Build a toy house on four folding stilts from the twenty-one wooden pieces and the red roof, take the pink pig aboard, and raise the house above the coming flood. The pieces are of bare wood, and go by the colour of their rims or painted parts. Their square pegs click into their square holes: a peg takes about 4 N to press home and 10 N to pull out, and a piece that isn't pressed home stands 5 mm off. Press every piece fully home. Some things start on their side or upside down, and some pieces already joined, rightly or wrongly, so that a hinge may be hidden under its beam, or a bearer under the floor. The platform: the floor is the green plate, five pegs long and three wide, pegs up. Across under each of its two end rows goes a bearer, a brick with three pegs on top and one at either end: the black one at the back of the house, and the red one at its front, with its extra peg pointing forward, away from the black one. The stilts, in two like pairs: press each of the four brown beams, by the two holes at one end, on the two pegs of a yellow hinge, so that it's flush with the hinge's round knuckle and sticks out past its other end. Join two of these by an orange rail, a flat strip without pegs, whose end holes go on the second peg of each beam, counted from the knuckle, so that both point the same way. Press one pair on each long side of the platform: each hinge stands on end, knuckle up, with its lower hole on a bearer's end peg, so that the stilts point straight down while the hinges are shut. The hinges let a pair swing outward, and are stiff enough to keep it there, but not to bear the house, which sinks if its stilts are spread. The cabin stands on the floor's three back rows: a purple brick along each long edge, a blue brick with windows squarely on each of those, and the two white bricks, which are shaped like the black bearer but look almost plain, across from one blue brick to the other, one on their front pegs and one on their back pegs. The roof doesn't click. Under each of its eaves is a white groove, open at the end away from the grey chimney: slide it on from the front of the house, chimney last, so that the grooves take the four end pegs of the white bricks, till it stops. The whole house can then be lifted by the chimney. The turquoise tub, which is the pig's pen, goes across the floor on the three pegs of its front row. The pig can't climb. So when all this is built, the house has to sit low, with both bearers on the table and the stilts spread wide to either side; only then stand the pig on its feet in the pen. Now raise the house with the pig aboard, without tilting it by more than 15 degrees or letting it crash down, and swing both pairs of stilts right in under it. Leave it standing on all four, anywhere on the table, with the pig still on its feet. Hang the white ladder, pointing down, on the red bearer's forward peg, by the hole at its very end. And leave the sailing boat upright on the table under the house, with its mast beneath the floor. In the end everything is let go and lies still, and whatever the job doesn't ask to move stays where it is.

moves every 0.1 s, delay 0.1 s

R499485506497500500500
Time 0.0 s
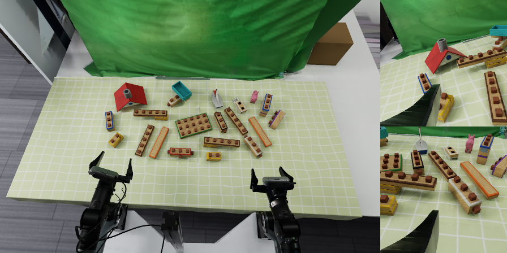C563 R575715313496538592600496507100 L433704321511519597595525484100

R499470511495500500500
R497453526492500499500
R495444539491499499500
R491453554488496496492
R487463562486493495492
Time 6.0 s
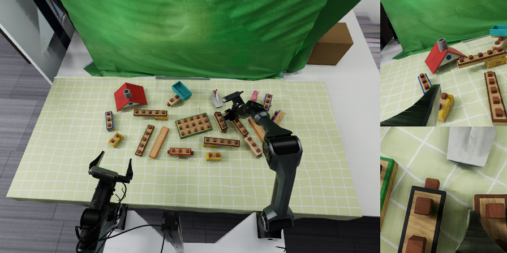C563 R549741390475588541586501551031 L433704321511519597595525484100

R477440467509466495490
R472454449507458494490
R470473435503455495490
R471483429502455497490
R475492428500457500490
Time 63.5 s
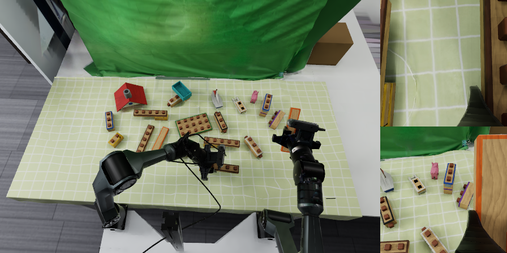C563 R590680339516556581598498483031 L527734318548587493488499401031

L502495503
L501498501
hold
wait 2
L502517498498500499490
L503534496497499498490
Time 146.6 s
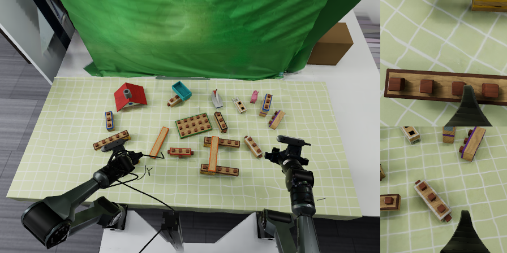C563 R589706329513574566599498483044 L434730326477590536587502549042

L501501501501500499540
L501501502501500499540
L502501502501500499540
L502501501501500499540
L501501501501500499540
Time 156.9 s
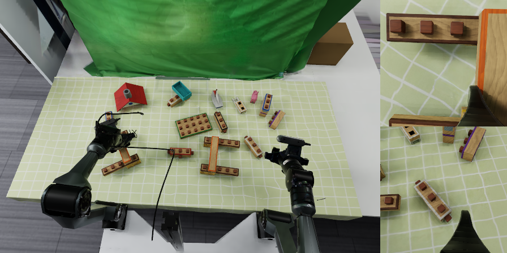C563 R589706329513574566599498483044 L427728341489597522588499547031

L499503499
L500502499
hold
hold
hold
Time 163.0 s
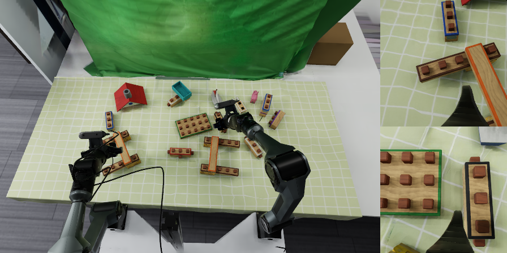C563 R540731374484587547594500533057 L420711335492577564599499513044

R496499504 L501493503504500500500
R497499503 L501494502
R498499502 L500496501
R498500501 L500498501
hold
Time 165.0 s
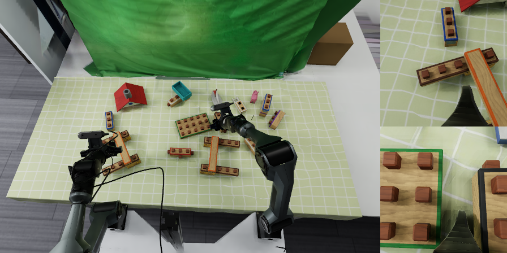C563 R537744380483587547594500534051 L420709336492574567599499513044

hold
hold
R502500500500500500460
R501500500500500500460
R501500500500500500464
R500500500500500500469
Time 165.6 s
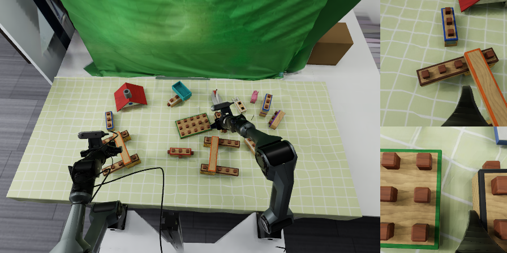C563 R537744380483586547594499534031 L420709336492574567599499513044

R500500500500500500469
R500500500500500500469
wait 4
R499483501
R497466501
R476454508502498502490
R456447515506496504490
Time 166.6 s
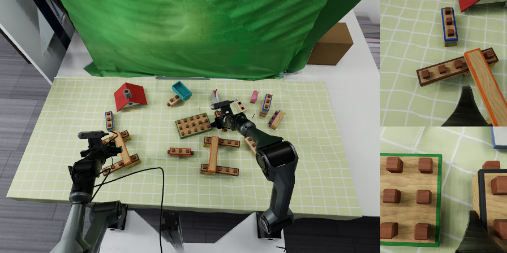C563 R537739381484587547594499534031 L420709336492574567599499513044

R436454514506495505490
R425464508504494505490
R422481498501494502490
R422493491498495500490
R423500483497496499490
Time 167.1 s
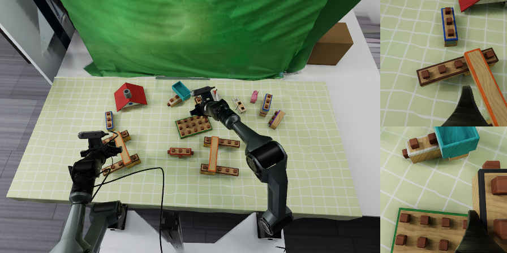C563 R510723387474581552591503541031 L420709336492574567599499513044

R424502478498497499490
R429509470497498498490
R434516464497499497490
R449526463496499495490
R462533464495500493490
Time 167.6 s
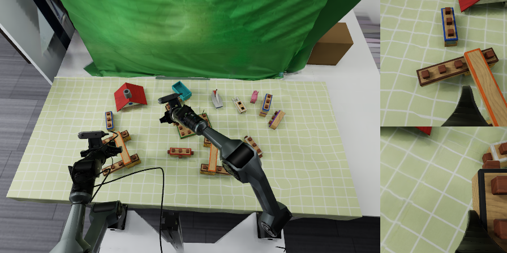C563 R477728378472583547588504547031 L420709336492574567599499513044

R479534476497501494490
R494533490499502496490
R501519499
R502507501
hold
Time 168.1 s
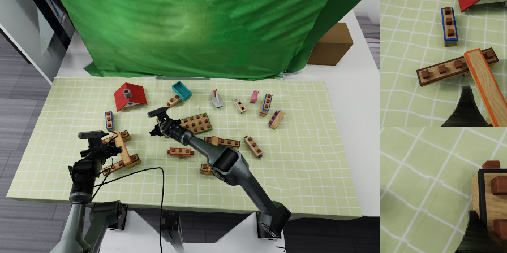C563 R469740370476587544588501547031 L420709336492574567599499513044

hold
hold
hold
hold
R500498500
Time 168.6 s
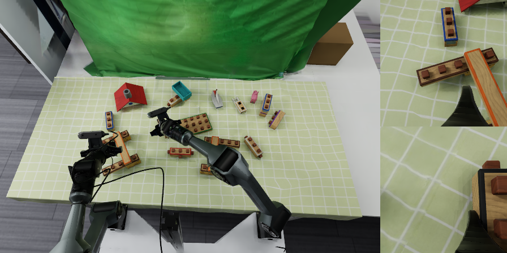C563 R470741370477587544589500546031 L420709336492574567599499513044

R499498500
R499497499
R499498499
R499498500
R500498500
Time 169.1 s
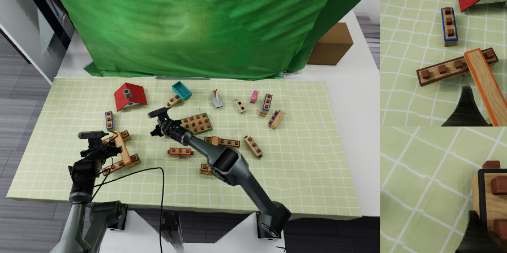C563 R470741370477587544589500546031 L420709336492574567599499513044

R500498500
hold
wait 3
R500504500
R500508500
R501514499499500499490
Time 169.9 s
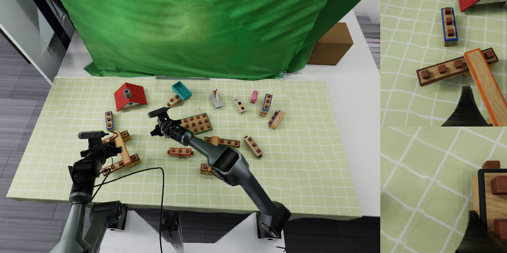C563 R470741370477586545589500546031 L420709336492574567599499513044

R503519497498500498490
R503518497498500497490
R503515498498500497490
R502512499
R502509499
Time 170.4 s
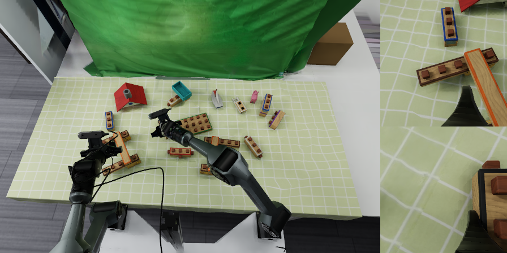C563 R470743370477587544589500546031 L420709336492574567599499513044

R502508499
R502508499
R502508499
R502507499
R502507499
R502506499
R502506498
R502506498
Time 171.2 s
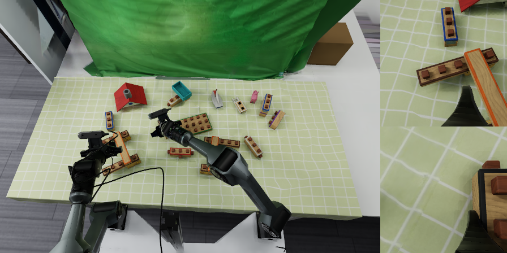C563 R470744370477587544589500546031 L420709336492574567599499513044

R502505498
R502505499499500499515
R502505499499500499515
R502504499499500500512
hold
R502483495
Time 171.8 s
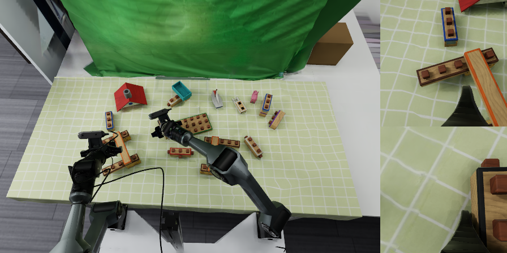C563 R471745370478587544589499546044 L420709336492574567599499513044

R504466490
R502450484499503496500 L515500508495503496510
R496433481499506493500 L530500516491506493510
R513430498500507495500 L551501522486508490514
R537438516501508497500 L563505523481508490510
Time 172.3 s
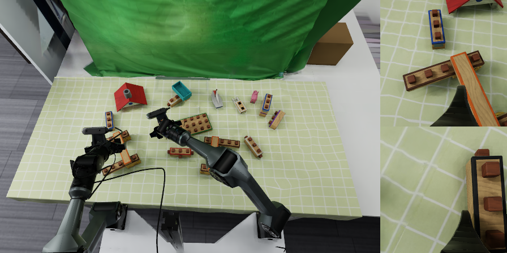C563 R472735365487591540590494543044 L427707339499577564600494508056

R561454531501508499500 L571509518479507493514
R572460539501508501500 L574512513479506496509
R575463535501507502500 L575516505480504500513
R572464530502505503500 L574516499482503503510
R570465523504505504500 L573518491485502506514
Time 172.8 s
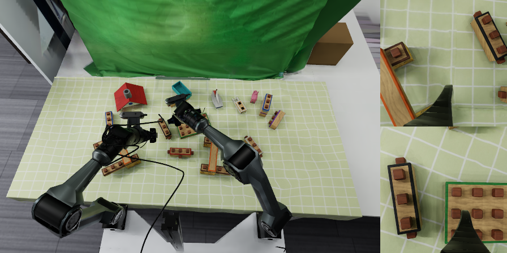C563 R498724374498593537594489532044 L459711346512591541599487498079

R571466518504505504500 L571519485487502507510
R572468512505506504500 L562519481490501508513
R574469508505506504500 L554518479492500509509
R574471501505506504500 L534521485495499507505
R574473497505506503500 L517524492497499506500
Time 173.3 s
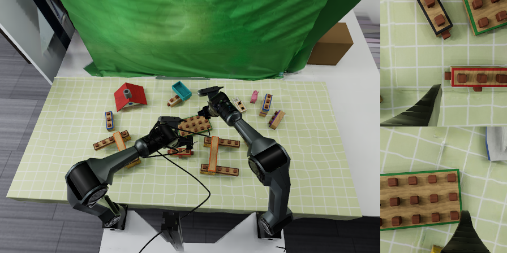C563 R530717377501593536597490523044 L488718339506596527600495495098

R573475490506506503500 L504518497498499504500
R572478485507507503500 L499510500499499503500
R570481478507507503500 L497505500
R568483473507508502500 L497503500
R565486467507508502500 L497503500
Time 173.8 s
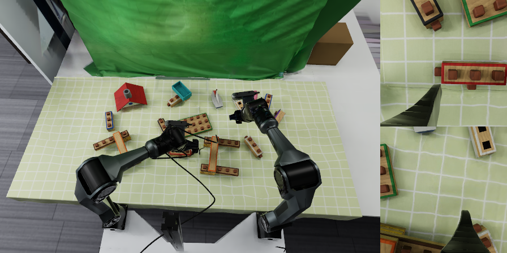C563 R562714367505593535599490512044 L491723338503597525600498496099

R562488463508509501500 L497503500
R558492458508509501500 L497502500
R554496454509510500500 L498502499
R548500450509510499500 L498501499
R544504447509511499500 L498501499
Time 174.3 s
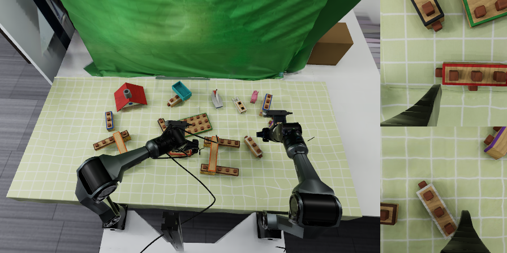C563 R588716346510593536600491497044 L491723338502597525600499496099

R532500448513511498500
R521496450518511498500
R498476475524506500500
R481459500527501501500
R476454514526499502500
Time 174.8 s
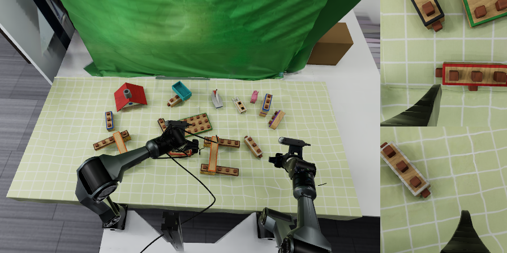C563 R595718325516587547598492483044 L491723338502597525600499496099

R478458515522499504500
R488471510515499502500
R496479507510500500500
R499483506508500500500
R500484506508500500500
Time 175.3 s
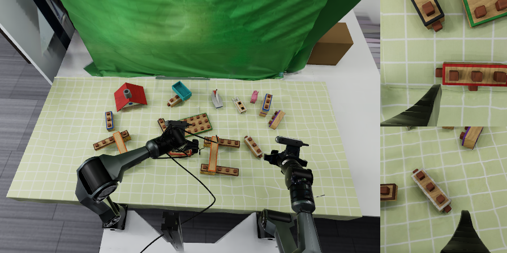C563 R589710327512579561599498483044 L491723338502597525600499496099

R501485506508500499500
R500485506508500499500
R501488505506500499500
R501492503503500500500
R500495502
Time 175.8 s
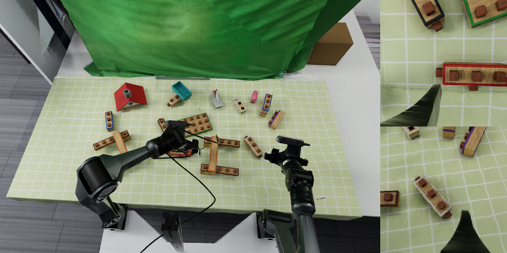C563 R589707328513575565599498483044 L491724338502597525600499496099

R500496502
R500498501
hold
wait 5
L499509501
L499519502
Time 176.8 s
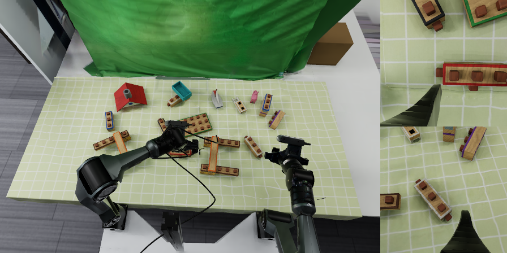C563 R589706329513574566599498483044 L491724338502597525600499496099

L499525504
L502526507
L503522508
L504518508502499498500
L503513508
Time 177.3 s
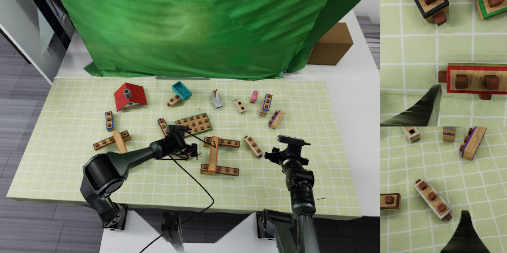C563 R589706329513574566599498483044 L490734338499597524600502496099

L503510507
L503505505501500498494
L503502504501500498494
L502500504
L502499504
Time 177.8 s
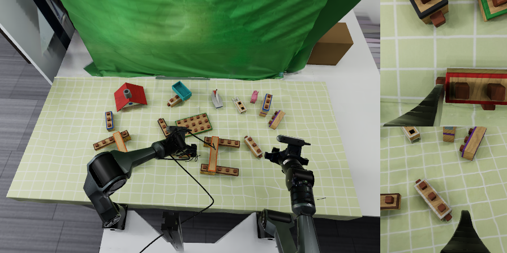C563 R589706329513574566599498483044 L490737339499597524600502496094

L502499503
L503499503
L502500502501500498460
L501500502501500499460
L501500501500500499460
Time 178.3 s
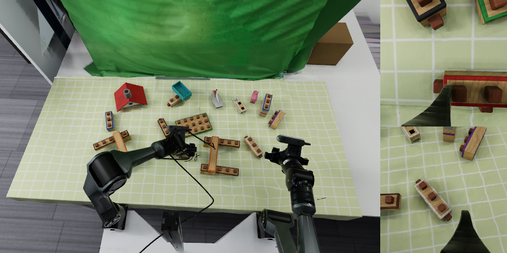C563 R589706329513574566599498483044 L490737339501597525600500496078

L500500500500500499460
L500500501500500500460
L500500500500499500460
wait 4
L500484500500500500490
L500469501
L493457517501513499490
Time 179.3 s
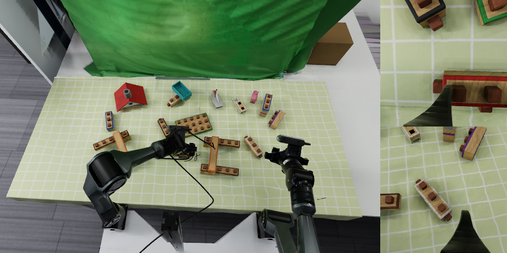C563 R589706329513574566599498483044 L490736340501597525600500496077

L486449532502524497490
L474459538502534499490
L467469536502539501490
L461481530502542502490
L458487526502542502490
